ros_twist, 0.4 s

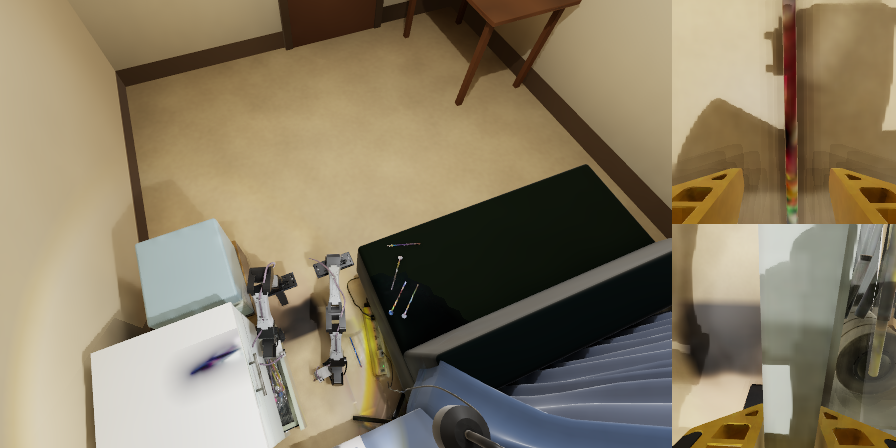R 257 -238 183, -1 3 -100, 1 -100 -3, 19. L 465 -47 -96, 4 -29 -96, -99 -14 0, 42. Camera 609 -64 1914, -43 17 -89, 36 93 0

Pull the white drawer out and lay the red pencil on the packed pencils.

right_twist: {linear: {x: 0.000, y: 0.000, z: 0.000}, angular: {x: 0.00, y: 0.00, z: 0.00}}
right_gripper: {position: 0.000}
left_twist: {linear: {x: 0.000, y: 0.000, z: -0.029}, angular: {x: 0.00, y: 0.00, z: 0.00}}
left_gripper: {position: 0.042}
